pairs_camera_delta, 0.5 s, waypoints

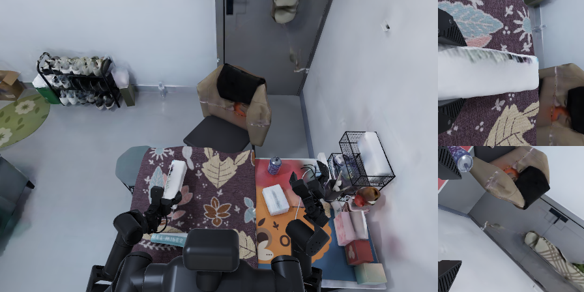R 377 85 1127, 7 -63 78, 77 -46 -44, 106. L -237 231 1295, 12 -27 96, 99 13 -9, 67. Camera 1321, -1 -55 -83

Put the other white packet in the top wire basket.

R: position x=-107 y=+57 z=+3 rotation rx=+3.0 ry=-12.1 rz=-26.8 grip=-1 | L: position x=+69 y=+9 z=-11 rotation rx=+8.2 ry=+15.2 rz=+27.3 grip=-23
